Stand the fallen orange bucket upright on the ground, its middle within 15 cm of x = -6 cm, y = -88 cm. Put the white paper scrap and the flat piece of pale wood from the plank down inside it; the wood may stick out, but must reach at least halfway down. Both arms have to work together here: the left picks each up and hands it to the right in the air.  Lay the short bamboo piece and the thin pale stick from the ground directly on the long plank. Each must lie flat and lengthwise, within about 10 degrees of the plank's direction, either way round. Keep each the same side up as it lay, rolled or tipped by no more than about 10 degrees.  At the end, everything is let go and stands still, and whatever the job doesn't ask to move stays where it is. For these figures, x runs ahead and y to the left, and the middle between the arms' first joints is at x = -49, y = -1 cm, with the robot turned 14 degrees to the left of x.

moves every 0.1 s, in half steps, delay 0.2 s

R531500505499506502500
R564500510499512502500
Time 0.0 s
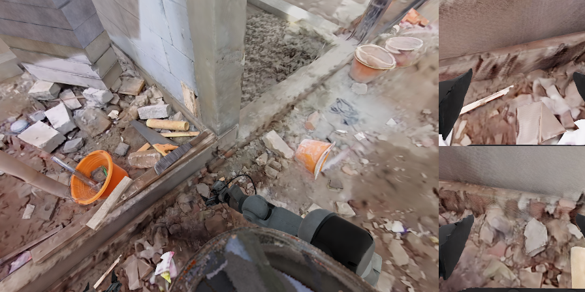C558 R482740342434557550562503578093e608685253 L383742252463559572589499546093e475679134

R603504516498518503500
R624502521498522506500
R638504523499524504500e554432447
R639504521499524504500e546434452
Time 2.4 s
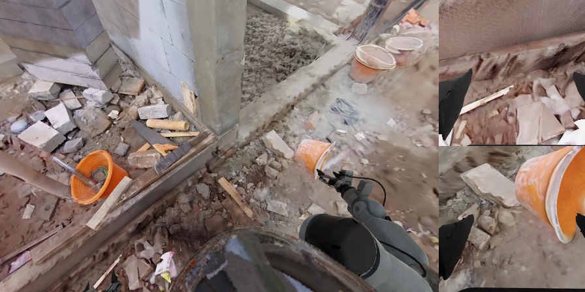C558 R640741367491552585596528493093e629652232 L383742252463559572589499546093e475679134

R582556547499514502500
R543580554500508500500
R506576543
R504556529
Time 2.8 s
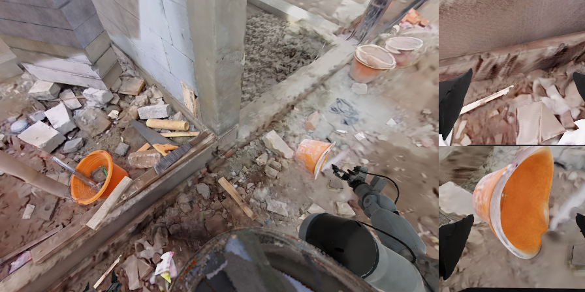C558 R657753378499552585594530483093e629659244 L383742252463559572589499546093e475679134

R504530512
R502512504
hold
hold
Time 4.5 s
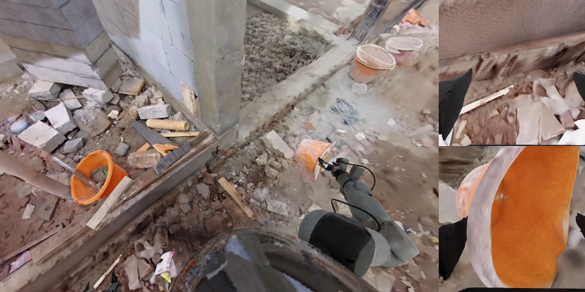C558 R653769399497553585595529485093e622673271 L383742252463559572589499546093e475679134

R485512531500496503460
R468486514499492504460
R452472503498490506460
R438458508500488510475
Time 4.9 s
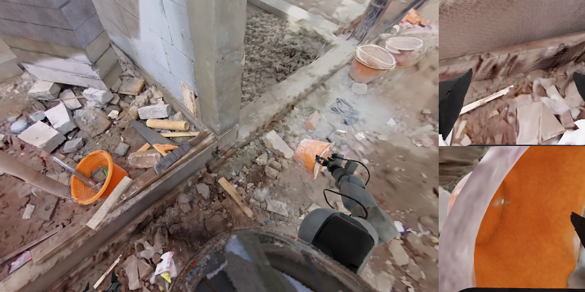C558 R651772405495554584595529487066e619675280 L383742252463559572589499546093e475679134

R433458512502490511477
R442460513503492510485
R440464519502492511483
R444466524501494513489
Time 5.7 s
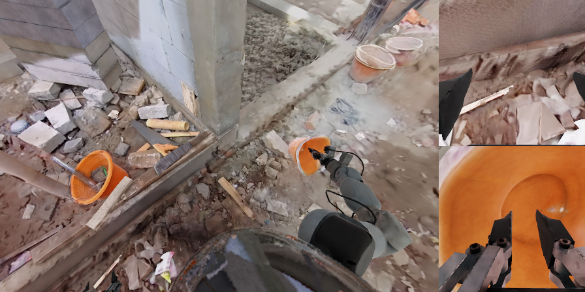C558 R630760411479552583590544495019e622672276 L383742252463559572589499546093e475679134

R477490526498504520490
R485496519496504519490
R489498509498502513490
R490498503
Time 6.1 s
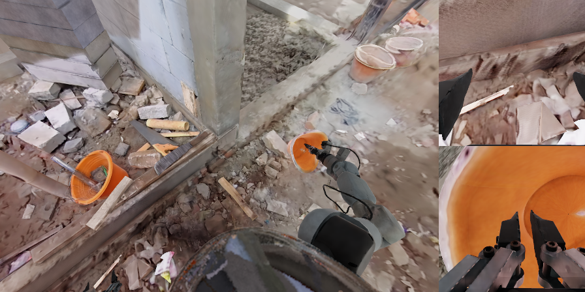C558 R625758416474550582583556493011e620673280 L383742252463559572589499546093e475679134

R490498500
R490498500
R490498500
R490498500
R490498500
R490498500
R492498501
R493498500
R493498500
R493498500
R494498501
R494498501
R494500501
R494500501
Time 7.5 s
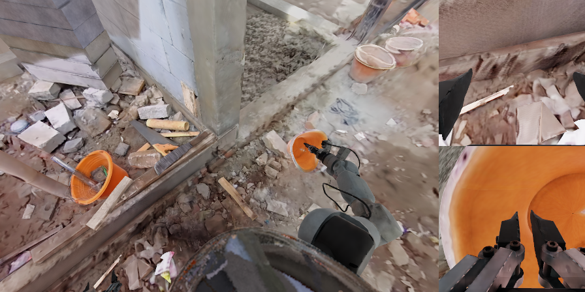C558 R625758417473549583581558492012e620673282 L383742252463559572589499546093e475679134

R494500501
R496500499
R497500500
R497500500
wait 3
R501490498498490496490 L513512502494504498500
R505482496496480492490 L527526504487510498500
R517478497495474487490 L542538510482516497500
R531478497496476485490 L552546512478518497500
R537474496495472479491 L561556514473522496500
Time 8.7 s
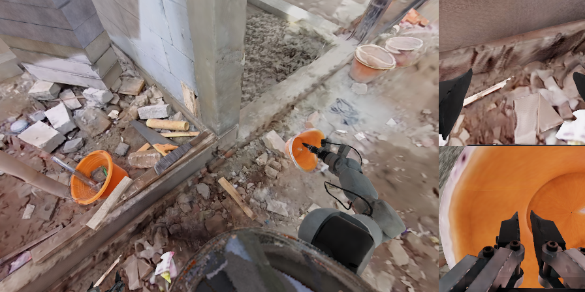C558 R622756415463553576583556502011e622669286 L388747253468565569591501541093e471678134

R535474495494468477491 L565558516472524495500e436490501
R537478496493468475491 L565558516470524494500e430492510
R536484498492468473491 L566560514469524495500
R534490497493470471491 L566560514472524495500
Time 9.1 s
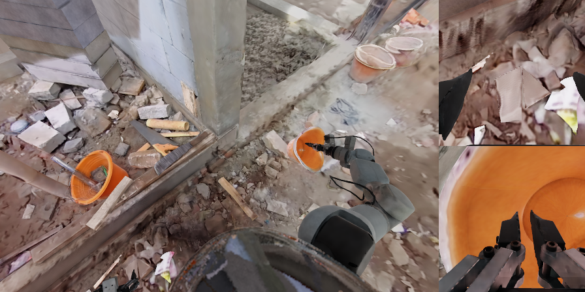C558 R625752413453562563587545520011e625660295 L401760255481579558597505525093e460676135

R532494496493472471491 L567562513472524495500
R527502492492474470491 L564562510471524497500
R526502494490474469491 L559566500467526499500
R523508494489474468491 L560566501468526497500e340436617
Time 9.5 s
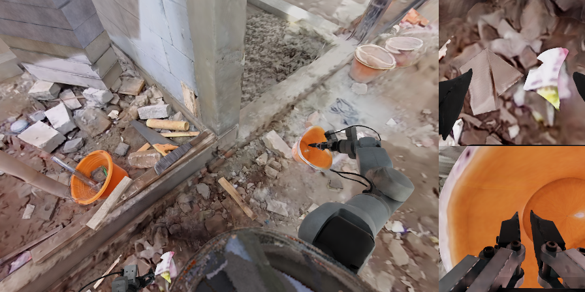C558 R628753410454575547588530537011e624653305 L415772259493590543600504508093e438672143

R522512496489476468491 L557566498468526497500e368448637
R523518492487478466491 L543558498471522499500e400460633
R521520490485478465491 L533550498476518500500e430472624
R515522493484478467491 L522532503483514500500
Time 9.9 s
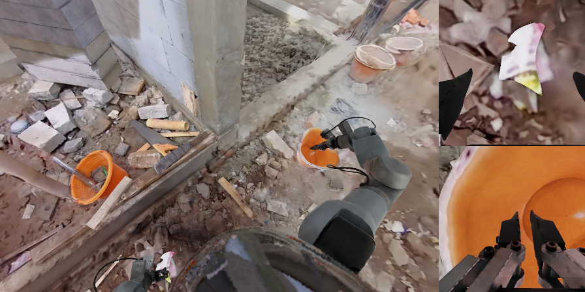C558 R631758406465589530585516551011e623649311 L428784260502597525600500492093e412662163

R513524495484480467491 L514524500488510499500
R515528493483484469491 L504512501494504501500
R516530491483486469491 L500504497e484484526
R512524496487490476491 Le483478525
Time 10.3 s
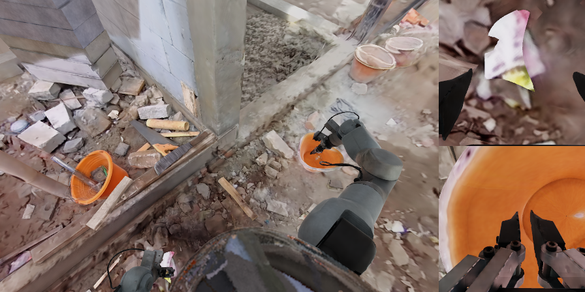C558 R632765402484598512578506562011e618648317 L432788260504599516599499485093e404658178

R511518498491492481491
R517506504498498489491
R515498506
R520494507 L502500504
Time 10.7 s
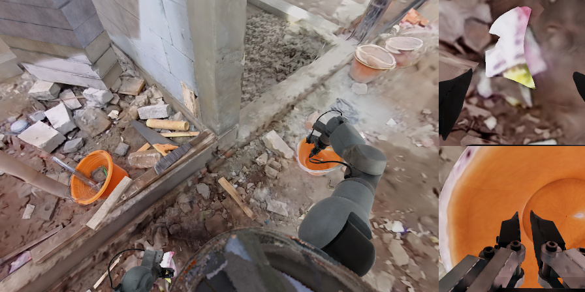C558 R631770400494600503575502566011e613651321 L431789260503599515599499485093e402656181

R520494507
R519492508
R519492508
R519492508
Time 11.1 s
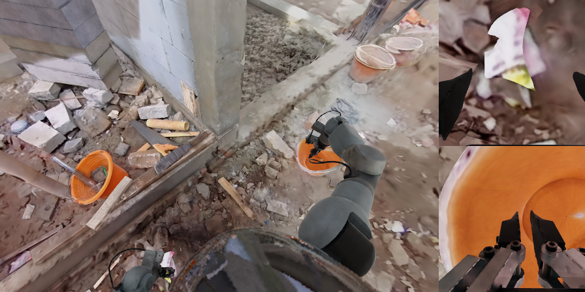C558 R631770400495600503575502566011e613651321 L432789260503599516599499485093e402656181

R519492508
R519492508
R519492508
R519492508
R514494505
R509498501
R503500502
hold
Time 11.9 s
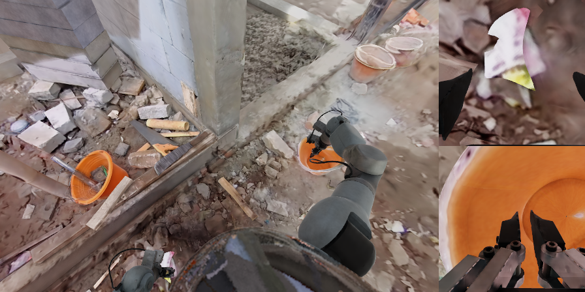C558 R633769400496600504575501566011e613651321 L432789260503599516599499485093e402656181

hold
hold
hold
hold
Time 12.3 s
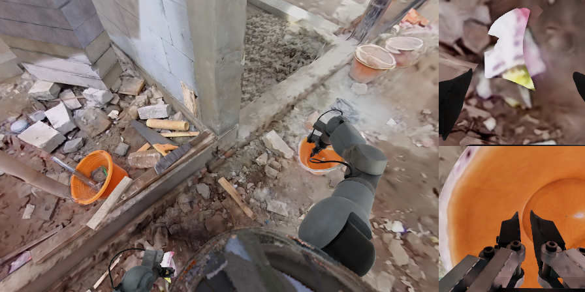C558 R633769401496600504575500566011e615650319 L432789260503599516599499485093e403658183

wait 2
R501508496509500504491 L496530509500502500500
R500516493520500507491 L491560520
R505516486521500505491 L488580521500504500500
R500514490518498505491 L486588517e516532567
R496514495509498504491 L488574506e515524559
R495518497 L488556504
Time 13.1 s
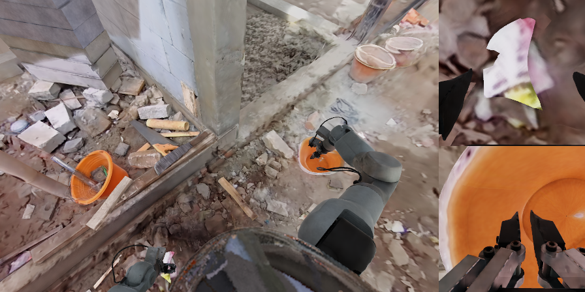C558 R634773399492598519576494565011e621649313 L431804266505598517598498483093e405663192

R497510500 L492538501
L498528499
L500514497
L500504497e498496510
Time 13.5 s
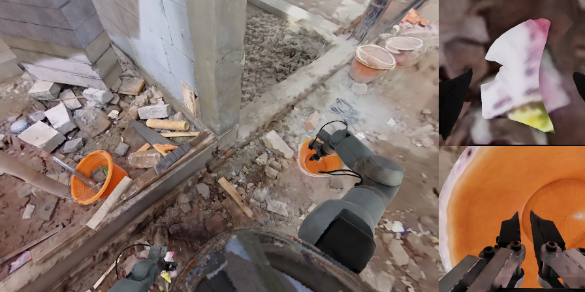C558 R634774399491598519576494565011e622650311 L430811267504599517599499483093e407666198

L502500497498500499460e496494509
L498500499500502500460
L501500498500502500460
L500504493499500502460
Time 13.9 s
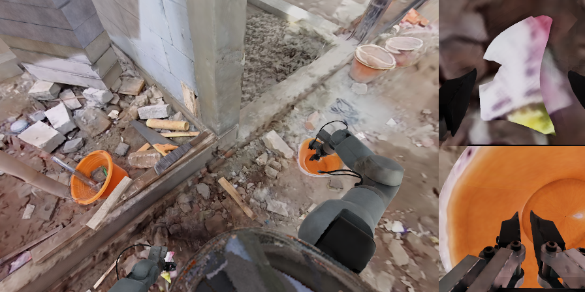C558 R634774399491598519576494565011e622650311 L430811268505599517598498483077e407666199

L499504492499500502460
L499504492499500502460
L500504493
L500504493
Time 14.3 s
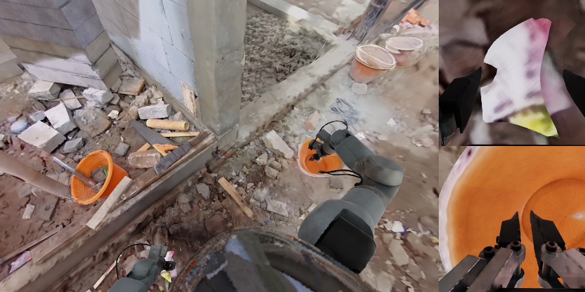C558 R634774399491598519576494565011e622650311 L430811268504599517598499483077e407666199

L499504492
L499504492
L500504493
L500504493
L499504492
L499504492
L500504493
L500506493
L499506492
L499504492
L500504493
R500500500502500501536 L500490493
R500500500502500501536 L499474492
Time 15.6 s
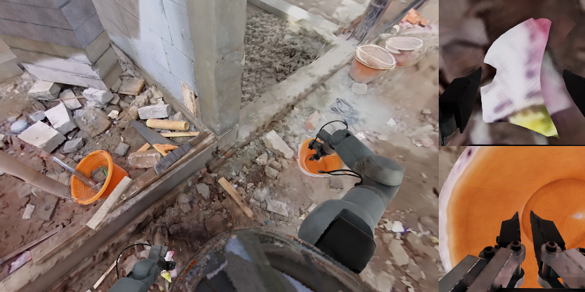C558 R634774399491598519576494565011e622650311 L430811268504599517598499483077e407665199

R501472491500500500529 L506444502503504500490
R498448482498500499512 L514422512506506502490
R477428477498498506500 L551416538517520507490e475460494
R445424467497498515500 L584418558528534509490e483470507
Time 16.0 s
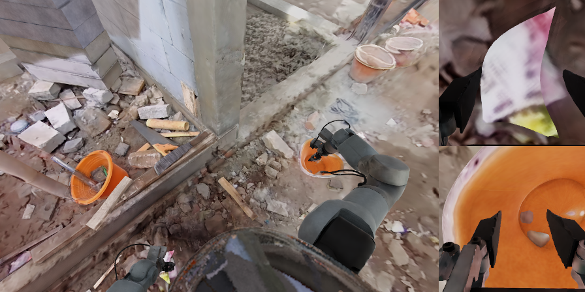C558 R635767399491597521577493564045e626644310 L430802267502598518598501481077e404661197

R411458460496498524500 L602422559532540510490
R377490463495498531500 L599424557532538510490
R367500453496500537500 L596424558532538510490
R370492446499498536500 L596424562531538512490
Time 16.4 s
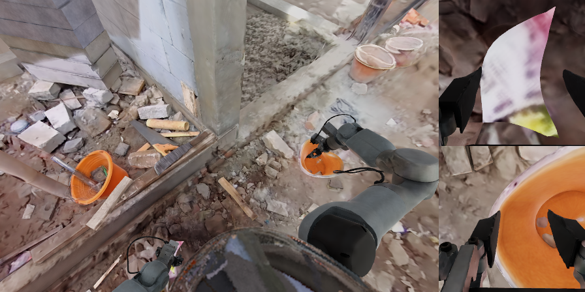C558 R618757395475595520577506564045e632633305 L446786280500592539589517458077e402657198

R380480431500496534505 L597424560531538512490
R385472420503492534505 L595424559532538513490
R397464411506490533500 L591426559532538513490
R404458404505490531500 L594426558531538512490
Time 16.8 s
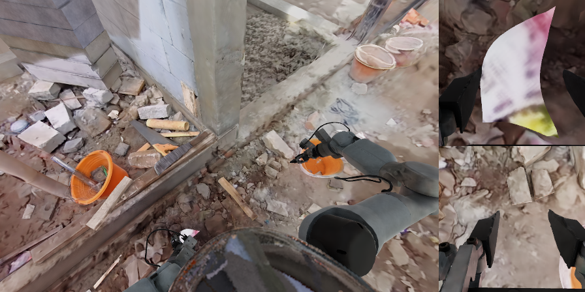C558 R594752383453586521571523566049e636635294 L464770295505580559572538442077e402656204

R411454401507490529500 L590426560531536512490
R408452401508488530500 L588426559531538512490
R409452400508490530500 L586428558531538515490
R409452400507490529500 L585426560531536515490
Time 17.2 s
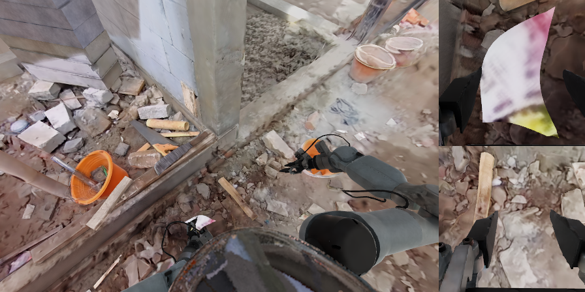C558 R576743365434572521560533573050e640636277 L483754308516566574550559437077e403655215

R409452400507488529500 L588428559531536515490
R409452403508488530500 L584428561531536515490
R409454400507490532500 L574436554528534512490
R410454398505490531500 L563444549526530511490e516486543
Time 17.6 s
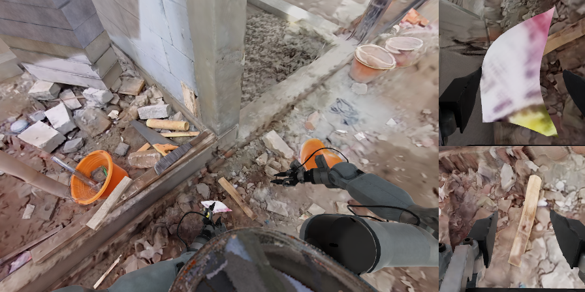C558 R558732347419555520546539580050e641637263 L502738321532550581527577442077e407651228

R418458408505490528500 L545460536520522509490e511498522
R424462417504490525500e486520446 L532472527513514506490
R443472438503494517500e488518458 L515486513505506503490
R456476455502496514500 L503494507
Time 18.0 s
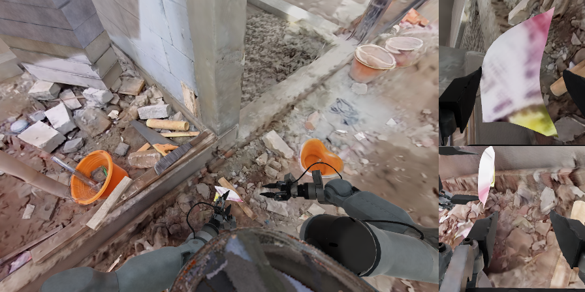C558 R542724329409537516532542585050e640640253 L513728328543540581512586451077e409649236

R477488474501498508500 Le498510489
R490498486 Le498510489
R496498495
R496498495
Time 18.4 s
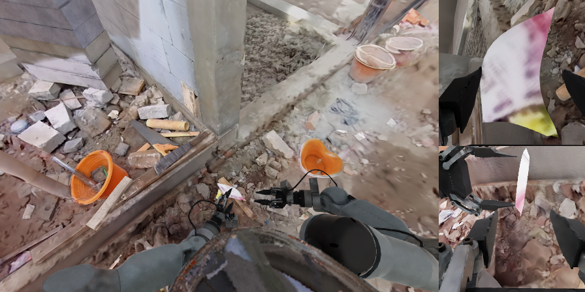C558 R537721324406532515528543586050e638642248 L514727329544540581511587452077e410649237

R496500495
R496500495
R496500495
R496500495
R496500495
R498500496
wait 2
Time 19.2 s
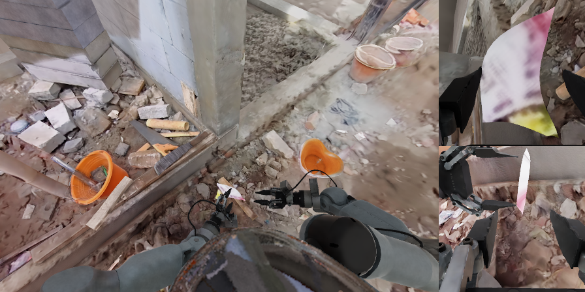C558 R537721324406532515528543586050e638643248 L514728329543540581511587452077e410649236

hold
R473504501
R446510501
R427512503500498500486
R426514504500498500486
R438512505500500503489
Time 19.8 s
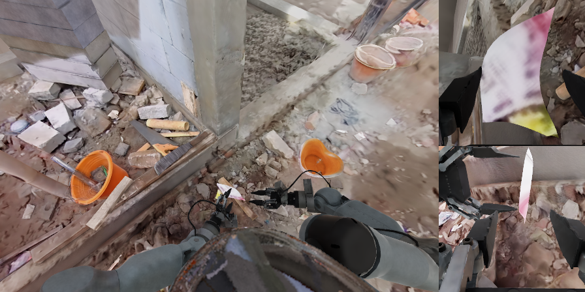C558 R528724324407532515529543586047e637646250 L514728329543540581511587452077e410649236

R451512504
R476508503500500500464
R494504501500500500465
R502502501498500499476
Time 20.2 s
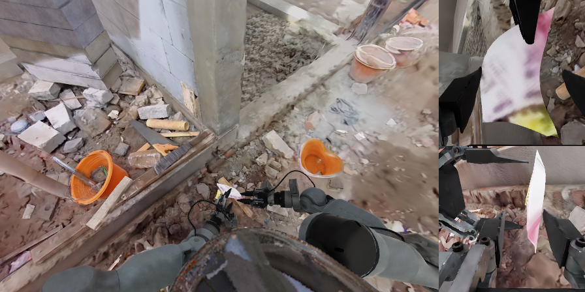C558 R518725325406531515528543586025e635652253 L514728329543540581511587452077e410649236

R502502501498500499495
hold
hold
hold
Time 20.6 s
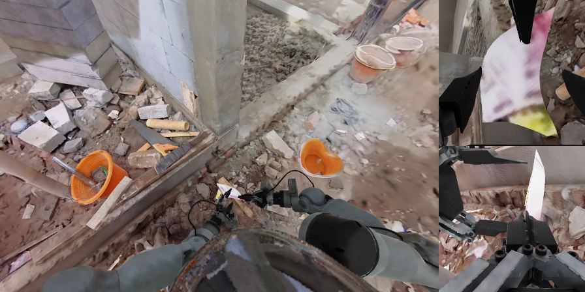C558 R518726326406531515528544586002e635653253 L514728329543540581511587452077e410649236

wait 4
L500500500500500500517
L500500500500500500517
L500500500500500500514
L503498500500500500506
hold
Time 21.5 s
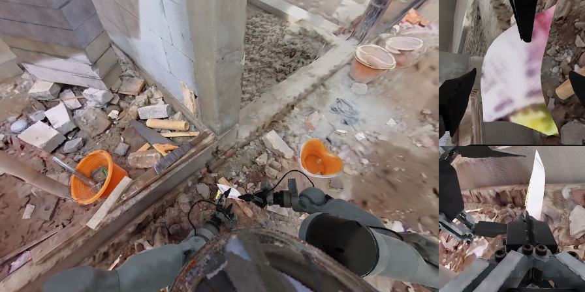C558 R518726325406532515528544586002e635653253 L514728329543540581511587452092e410649236

hold
L504498498
L504498498
L490490479
L480480459
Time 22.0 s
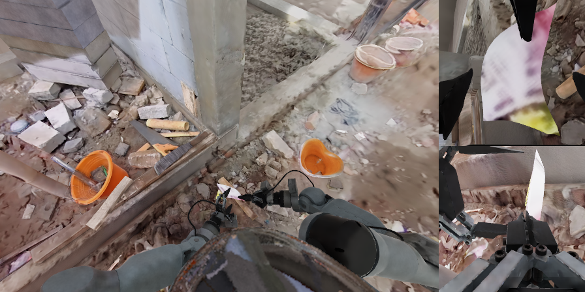C558 R518726325406532515528544586002e635652253 L514728329543540581511587452092e409648235

R529490496 L448476452494494498500
R558482494 L427470451486488495500
R593488516502508490500 L405472468480480493500e450460414
R616496537504516481500 L398474482477476491500e459464413
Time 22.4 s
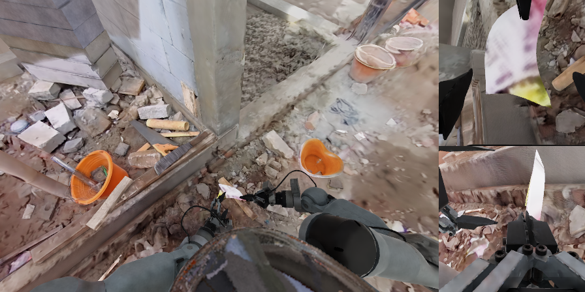C558 R524723324406531514527544586002e636648251 L503723321539543581515584448092e403643226

R624500550506520477500 L393474493476474493500
R622502556507522476500 L391472495476474493500
R624504560506524475500 L393472493476474493500
R626506561504524473500 L390472494476472493500
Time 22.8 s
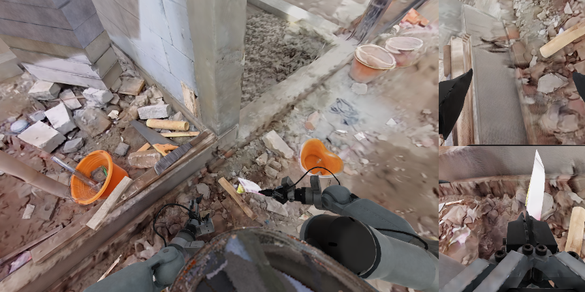C558 R547723334414544527544535583002e639637245 L480720318527557578530572437092e395634210

R626506561506524475500 L390472496476472493500e487462438
R624504560506522475500 L387474497476474493500e492466445
R626504557506522475500 L385476500477474494500
R627504559506522475500e496494485 L380478504477472494500
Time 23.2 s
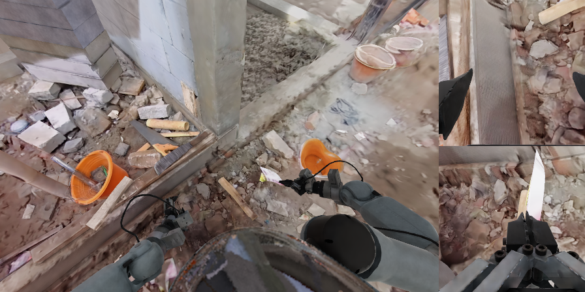C558 R572724346429557542562522575002e639631241 L457716315516571569547556432092e392625199

R628506558506524475500e496500488 L381482502477472494478
R627502562507524476500 L377482505476472496478
R625504558506522475500 L377482505475472494483
R627504559504524473500 L375482508476472496494
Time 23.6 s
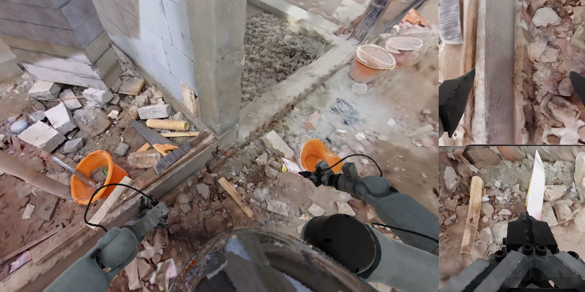C558 R597725358448566554576507565002e639629239 L434713314508582557563540433076e391618194

R625502558506522475500 L375484508476472496500
R625502558506522475500 L377486509476472493500e504448539
R625510558504522476500 L375486511477472494500e506444551
R620516562505520479500 L372486508475472497500
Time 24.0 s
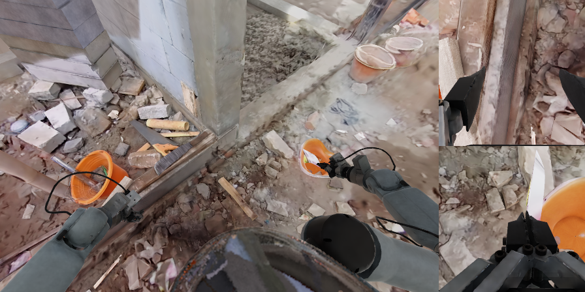C558 R623726370471572563585489551002e640629243 L411710314504591541577524441071e391611198

R609524557504516483500e501536540 L387490504478474497500
R599530550503514485500e500538542 L399490508482478497500
R575528535501510491500 L424496503487482498500e515464552
R553520525502506494500 L442494503490488500500e515466545
